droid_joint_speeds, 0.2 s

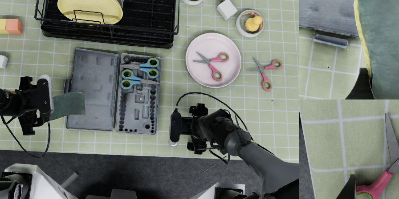R joints 31 98 -34 -3 29 -58, 201 -188 19, -1 0 -100, 100 -1 -1, 80. L joints 5 82 -35 -30 49 101, 217 236 97, 5 -34 -94, -98 -19 2, 53. Camera 144 17 864, 16 -7 -98, 8 -99 9

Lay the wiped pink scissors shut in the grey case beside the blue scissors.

[0.00, 0.01, 0.00, 0.00, -0.01, 0.00, 0.19, 0.00, 0.00, 0.00, 0.00, 0.00, 0.00, 0.87]
